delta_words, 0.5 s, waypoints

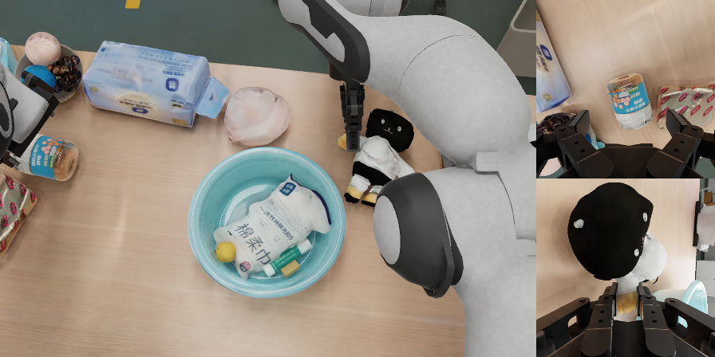R 143 962 344, 7 65 -76, -7 -76 -65, 19. L -366 869 314, 0 100 0, -49 0 -87, 85. Camera 1020, 0 96 27, 100 0 0

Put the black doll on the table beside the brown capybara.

R down 10 away 1 tipaway 0 close 18 L right 0
